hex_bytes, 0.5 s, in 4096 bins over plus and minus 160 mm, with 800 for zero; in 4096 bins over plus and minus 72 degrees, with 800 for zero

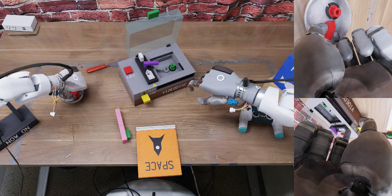R 166 717 464, -23 90 36, 56 43 -71, 28, tips -60 -146 234, -57 -181 234, -28 -145 134, -8 -148 132, 10 -153 129. L -291 853 556, -41 86 31, 62 1 78, 13, tips -63 155 216, -64 177 217, -32 146 134, -10 144 129, 6 152 117. Camera 880, 0 85 53, 100 0 0

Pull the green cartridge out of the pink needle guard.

800800800800800800AF18008008008008008008008008008008008008008008008787F96FB7FD7FE809B3C7D37B081D7E883B811800800800800800800800800800
